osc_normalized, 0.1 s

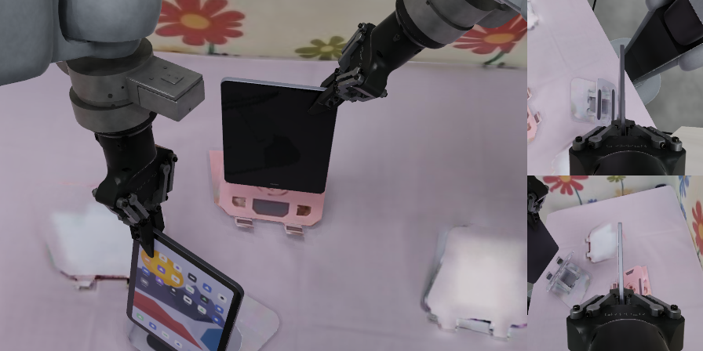R 543 -36 261, -12 55 -83, 98 -5 -18, 6. L 356 128 255, -42 -10 -90, -82 47 32, 6. Camera 95 -13 1017, 42 3 -90, 8 -100 0

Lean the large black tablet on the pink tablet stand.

[-0.005, 0.000, -0.007, 0.000, 0.000, 0.000, 1.00, -0.007, 0.006, -0.008, 0.002, 0.007, -0.001, 1.00]
